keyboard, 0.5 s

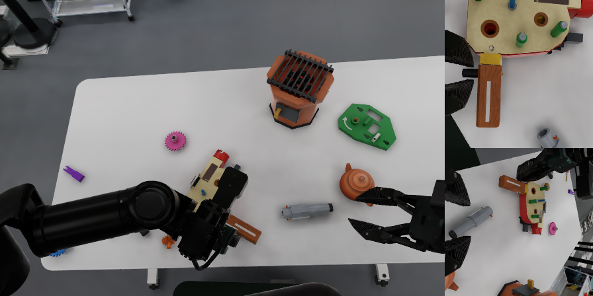R 213 693 171, -69 63 35, 45 -1 89, 43. L -66 811 148, 8 99 14, 88 0 -48, 20. Camera 854, -8 90 42, 100 9 0

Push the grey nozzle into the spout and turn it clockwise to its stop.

L> a2 r42 s5
